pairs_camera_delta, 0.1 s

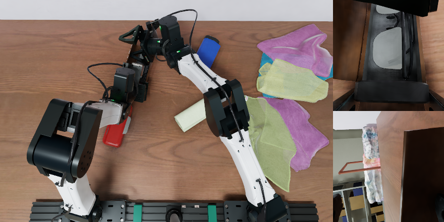R -138 -235 820, -94 -12 32, 25 40 88, 91. L -113 -105 859, 15 -43 89, 97 22 -6, 64. Camera 796, 1 -34 -94

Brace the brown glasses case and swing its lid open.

R: position x=-4 y=+0 z=-3 rotation rx=+0.1 ry=-0.1 rz=-0.2 | L: grip=-6
